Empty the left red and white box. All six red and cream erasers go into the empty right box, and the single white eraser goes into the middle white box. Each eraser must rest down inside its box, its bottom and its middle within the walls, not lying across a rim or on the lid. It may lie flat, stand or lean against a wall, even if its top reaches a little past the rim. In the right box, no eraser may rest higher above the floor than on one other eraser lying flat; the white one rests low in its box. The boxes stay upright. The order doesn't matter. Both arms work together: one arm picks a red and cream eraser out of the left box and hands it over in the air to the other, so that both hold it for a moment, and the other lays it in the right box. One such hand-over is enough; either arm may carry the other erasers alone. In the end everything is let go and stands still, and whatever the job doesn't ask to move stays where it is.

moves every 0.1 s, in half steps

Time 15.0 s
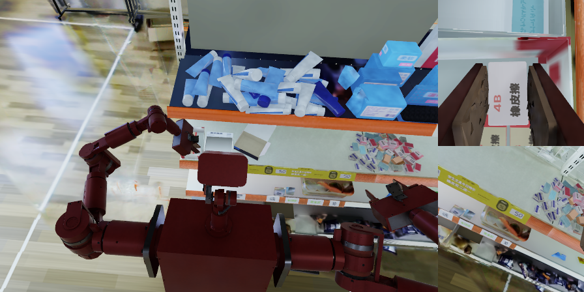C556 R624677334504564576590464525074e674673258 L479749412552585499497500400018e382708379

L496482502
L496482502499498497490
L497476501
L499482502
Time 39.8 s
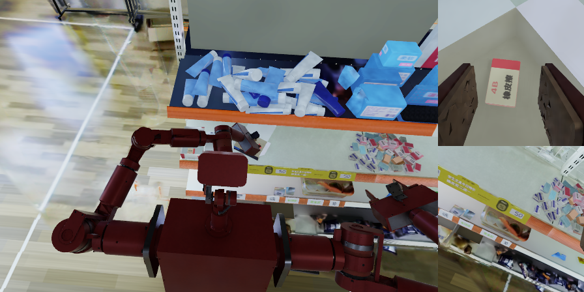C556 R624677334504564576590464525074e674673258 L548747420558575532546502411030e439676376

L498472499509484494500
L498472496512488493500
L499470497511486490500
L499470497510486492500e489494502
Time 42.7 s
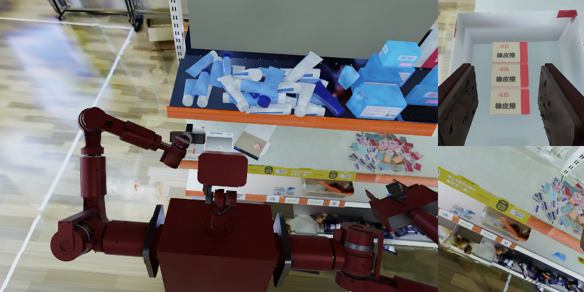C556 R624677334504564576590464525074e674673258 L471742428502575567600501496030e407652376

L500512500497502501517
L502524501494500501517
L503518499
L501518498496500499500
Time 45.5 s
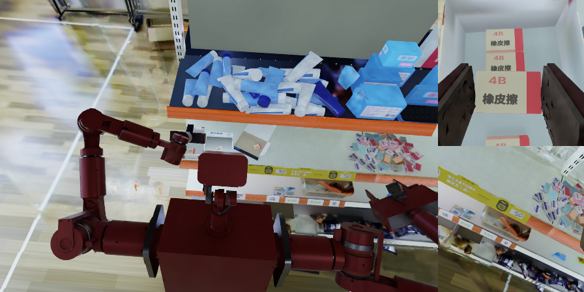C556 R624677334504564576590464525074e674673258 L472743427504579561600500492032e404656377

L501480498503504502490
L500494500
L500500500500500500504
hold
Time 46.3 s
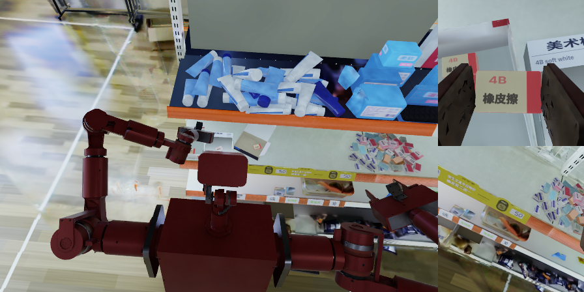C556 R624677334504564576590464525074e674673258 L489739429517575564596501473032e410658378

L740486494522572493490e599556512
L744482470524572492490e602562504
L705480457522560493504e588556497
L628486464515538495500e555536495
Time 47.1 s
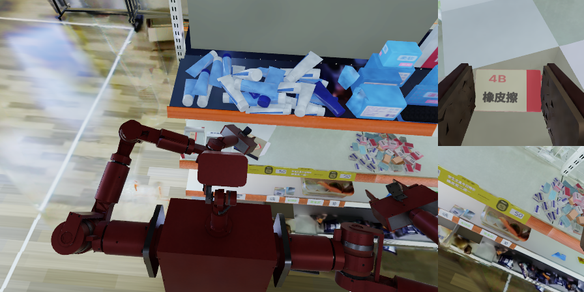C556 R624677334504564576590464525074e674673258 L539734422554561558570505429032e430670378

L499498502500500500490
L498510503495506504490
L499524504493514507504
L498526506491514506500
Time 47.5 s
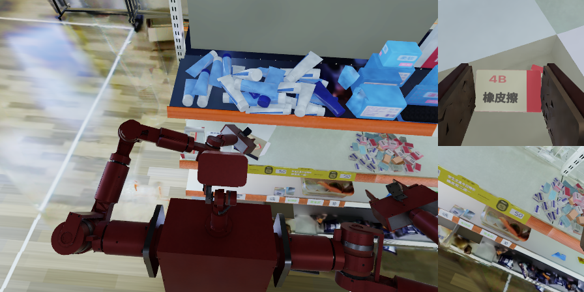C556 R624677334504564576590464525074e674673258 L539738422556565551564505424032e430670378

L499516504495508504490
L502516501494510506490
L503524499493516507504
L504526501491516506500e503512502
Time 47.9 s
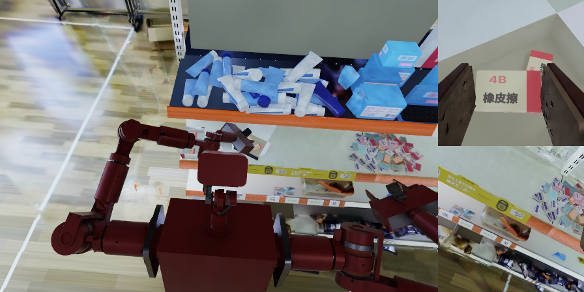C556 R624677334504564576590464525074e674673258 L539743423557570543556505417032e431670378

L502516501493508503490
L503516499493508503490
L503524502493518507504
L502524501491516506500
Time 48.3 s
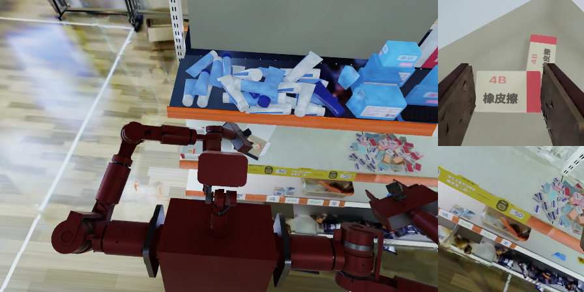C556 R624677334504564576590464525074e674673258 L539747424557575534547504412032e432674379

L503524499491514506490
L503526499493516507490
L501520498494512506504
L501518498493510503500
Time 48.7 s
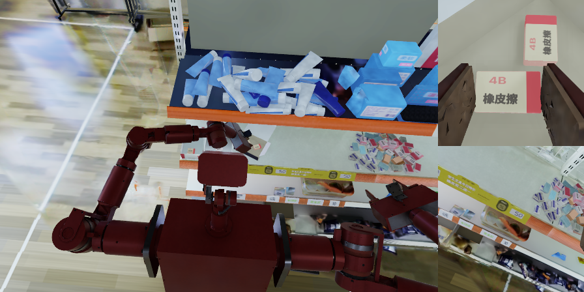C556 R624677334504564576590464525074e674673258 L539752424557579524536503407032e433681379

L503522499494514506490
L504516498495508504514
L502504497498500499511
hold
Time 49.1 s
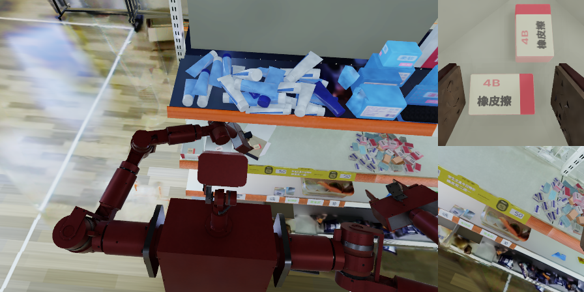C556 R624677334504564576590464525074e674673258 L540754423557580519532500405044e435685379

hold
hold
hold
L499490502501494498500
L498480503505486496500
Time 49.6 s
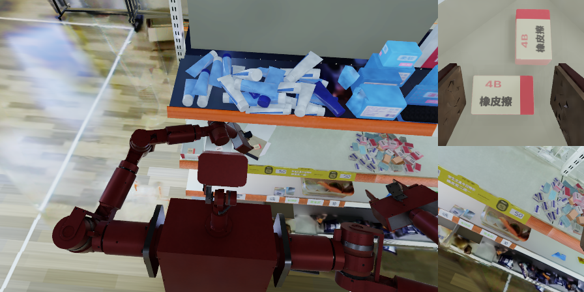C556 R624677334504564576590464525074e674673258 L540753423557579522536500407043e434683379

L498472503507484493500
L499470502507484493500
L500476500506488494500
L501476498508488495500e495476497
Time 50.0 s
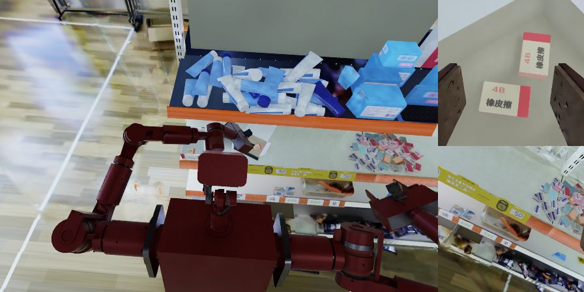C556 R624677334504564576590464525074e674673258 L540747423558575532547502412043e432675379

L501474498509484494500e496474495
L502472497509486494500
L504470498509486494500
L505472496509486494500
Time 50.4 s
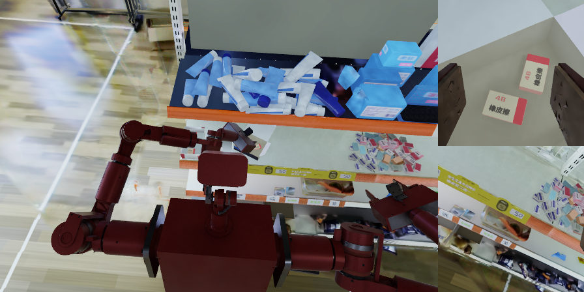C556 R624677334504564576590464525074e674673258 L541741423557570544558503419043e432669378

L503472495509486494500
L502478497508490495500
L502478497508490495500
L502474497509486494500
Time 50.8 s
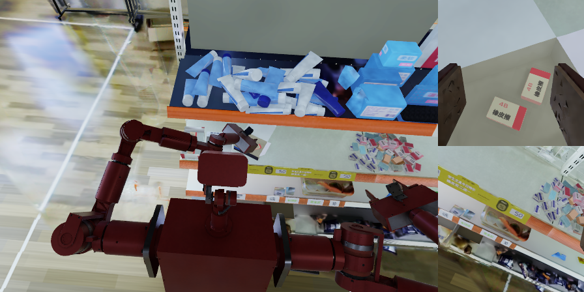C556 R624677334504564576590464525074e674673258 L541736423554565553567506426043e433668377

L502474497510486495500e507510500
L502480497508490495500e504512501
L502492497
hold
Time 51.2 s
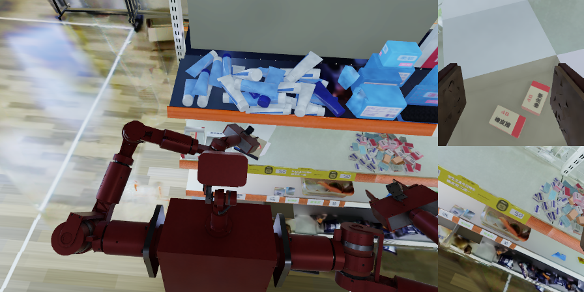C556 R624677334504564576590464525074e674673258 L541733422553561560571507430043e433669377

hold
hold
L496502499498498499500e499502502
L484504499496494499500e488512507
L469508496493490500500e480524513
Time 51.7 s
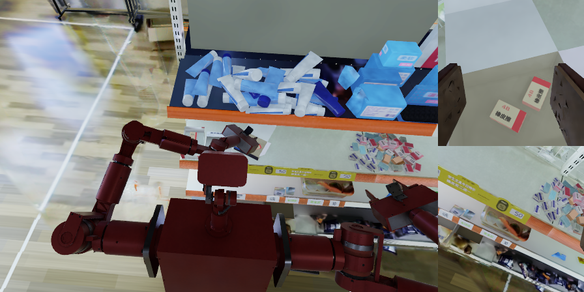C556 R624677334504564576590464525074e674673258 L539733421551562560573505432043e432671378

L453510496490484501500e469536518
L437512495487480501500e460548522
L422514495486478500500e450556522
L408512498486476500500e444564521
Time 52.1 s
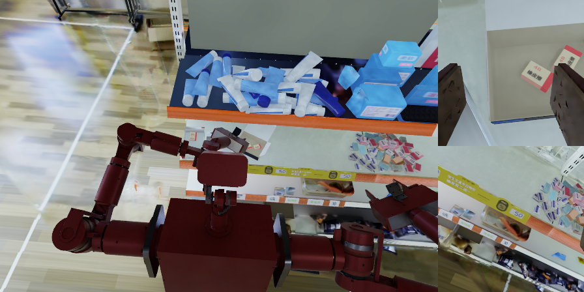C556 R624677334504564576590464525074e674673258 L524736420541568561583500444043e422682382

L394512498484474502500e440570516
L383514500483472504500e440574511
L377516501485472505500e442574505
L374516499487472506500e443570499
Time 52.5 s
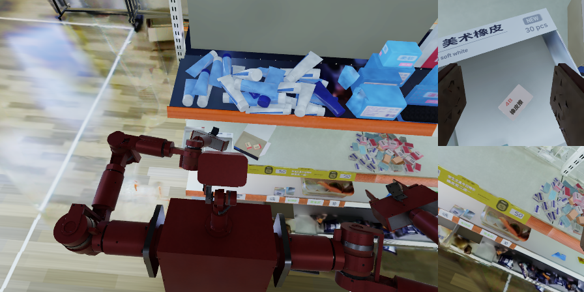C556 R624677334504564576590464525074e674673258 L498738420526576560593497463043e410697384

L378516497487474506500e448566495
L388516496487476506500e453558491
L403514494490480505500e462548489
L427510495494486506500e472536491
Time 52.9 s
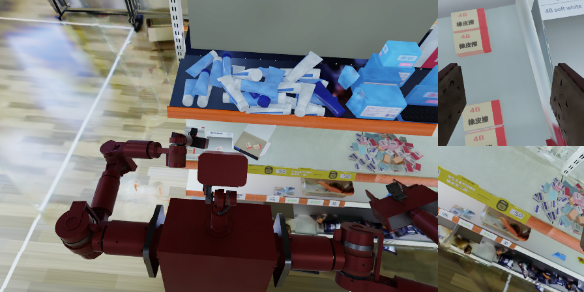C556 R624677334504564576590464525074e674673258 L477740419514581557598498478043e401708383

L457508496496492502500e484520495
L485504497e494506498
hold
hold
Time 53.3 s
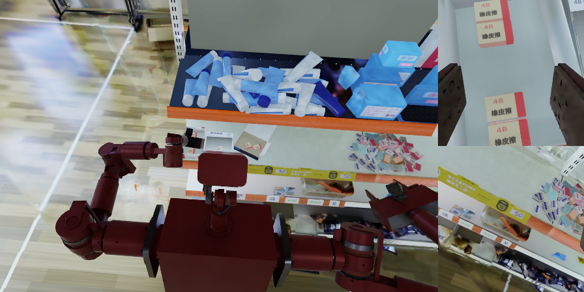C556 R624677334504564576590464525074e674673258 L472741419511582556598499481043e398710382

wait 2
L500512500499496502504
L498524499499492502500
L499518497499494502500
L498518499499494502500
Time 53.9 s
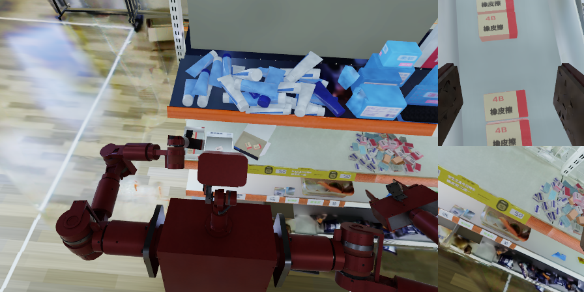C556 R624677334504564576590464525074e674673258 L472745418509582556599499486046e399712382

L498524499499492502500
L500518500
L500518500500494500500
L498524499497492501500
